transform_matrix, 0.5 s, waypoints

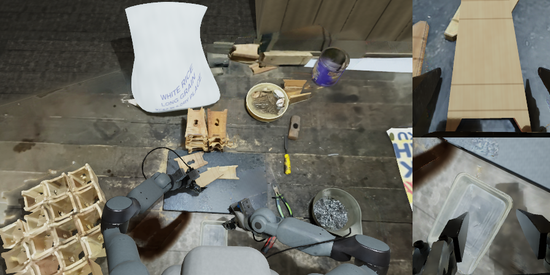R 305 -45 153, 13 40 -91, 50 -82 -29, 53. L 540 81 42, 31 -63 -71, -88 -48 4, 98. Camera 55 27 1548, 44 3 -90, 4 -100 -1
right matrix: 0.856 0.501 0.129 0.305 0.418 -0.817 0.396 -0.045 0.304 -0.285 -0.909 0.153; gripper: 0.053
left matrix: 0.367 -0.877 0.310 0.540 -0.612 -0.479 -0.630 0.081 0.701 0.042 -0.712 0.042; gripper: 0.098

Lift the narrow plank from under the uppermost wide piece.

right matrix: 0.629 0.766 0.131 0.375 0.627 -0.599 0.498 -0.047 0.460 -0.231 -0.857 0.183; gripper: 0.066
left matrix: 0.369 -0.875 0.314 0.541 -0.611 -0.483 -0.627 0.082 0.700 0.039 -0.713 0.036; gripper: 0.046
